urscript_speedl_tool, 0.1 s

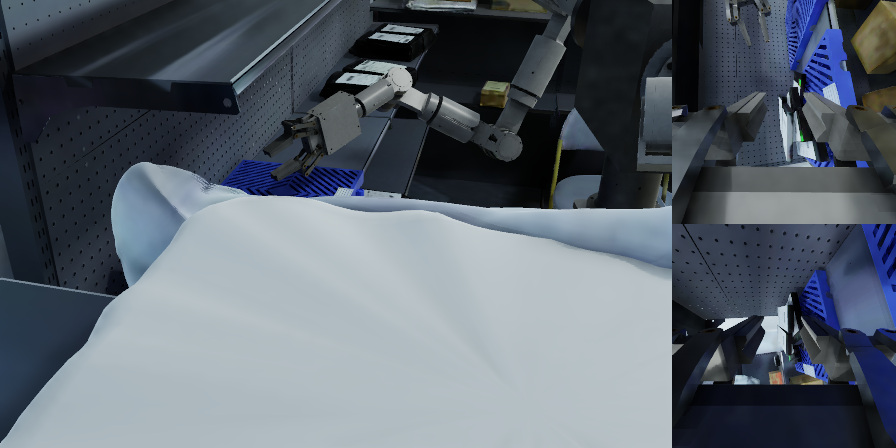R -116 539 1247, -72 27 -64, 19 96 18, 42. L -11 574 979, -70 18 69, 12 98 -13, 41. Base. Camera 712, 0 47 88, 100 0 0

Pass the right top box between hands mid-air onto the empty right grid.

speedl(in_tool([0.000, 0.000, 0.000, 0.00, 0.00, 0.00]), a=5) # right
rq_move(111) # right
speedl(in_tool([0.000, 0.000, 0.000, 0.00, 0.00, 0.00]), a=5) # left
rq_move(113) # left
set_base([0.045, -0.017, 0.02])
